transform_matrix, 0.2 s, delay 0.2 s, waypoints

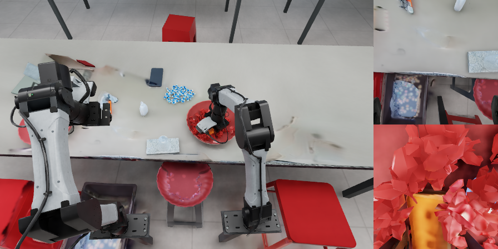R 401 -141 17, -8 9 -99, 80 60 -1, 41. L 275 288 313, 45 0 -89, 1 -100 1, 98. Camera -113 4 844, 56 -2 -83, -3 -100 0
right matrix: -0.596 0.799 -0.076 0.401 0.794 0.601 0.091 -0.141 0.119 -0.006 -0.993 0.017; gripper: 0.041
left matrix: 0.891 0.011 0.453 0.275 0.013 -1.000 -0.001 0.288 0.453 0.007 -0.892 0.313; gripper: 0.098

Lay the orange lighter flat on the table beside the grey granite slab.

right matrix: -0.585 0.808 -0.077 0.401 0.802 0.590 0.092 -0.141 0.120 -0.008 -0.993 0.017; gripper: 0.022
left matrix: 0.891 0.011 0.453 0.275 0.013 -1.000 -0.001 0.288 0.453 0.007 -0.891 0.313
